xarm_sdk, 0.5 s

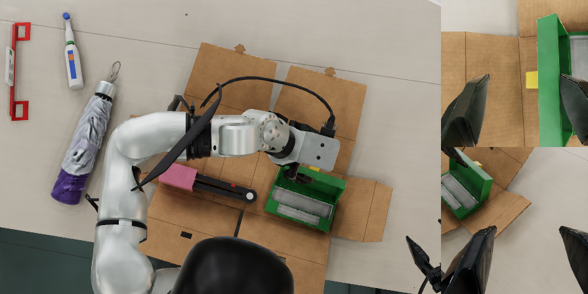R 218 -265 127, 57 58 -58, 71 -70 0, 56. L 286 -75 63, 9 -65 -76, -99 -1 -11, 60. Camera 77 26 922, 21 7 -98, 33 -95 0
right.set_servo_cartesian([217.7, -265.2, 126.9, 179.7, -54.2, 45.6])
right.set_gripper_position(584)
left.set_servo_cartesian([286.4, -74.6, 62.8, -172.1, -40.1, -94.7])
left.set_gripper_position(620)

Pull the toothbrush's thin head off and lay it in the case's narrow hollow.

right.set_servo_cartesian([217.8, -265.2, 127.0, 179.5, -54.2, 45.7])
right.set_gripper_position(585)
left.set_servo_cartesian([273.7, -73.6, 92.9, -171.0, -39.7, -95.5])
left.set_gripper_position(623)
